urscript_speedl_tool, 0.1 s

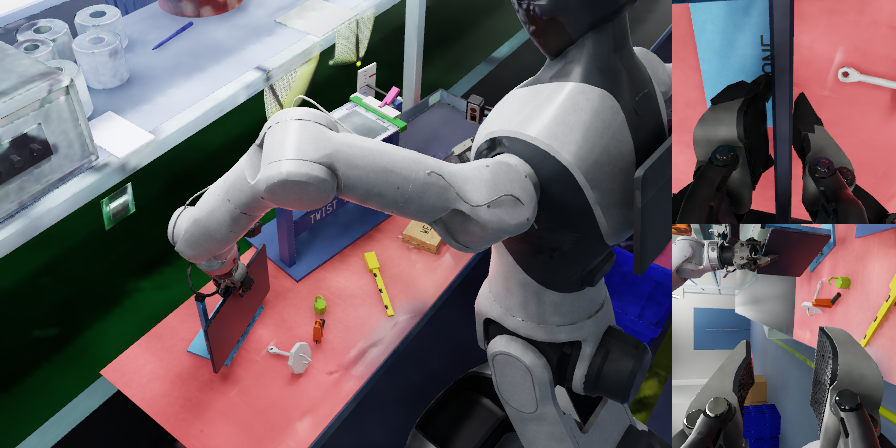R 273 884 1134, -94 20 -26, 14 96 24, 34. L -195 989 830, 12 95 29, 93 0 -38, 9. Camera 1140, 0 69 72, 100 0 0

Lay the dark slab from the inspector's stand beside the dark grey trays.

speedl(in_tool([-0.033, 0.011, 0.017, 0.11, 0.06, 0.13]), a=5) # right
rq_move(182) # right
speedl(in_tool([0.030, 0.018, -0.013, 0.16, 0.07, 0.13]), a=5) # left
rq_move(255) # left
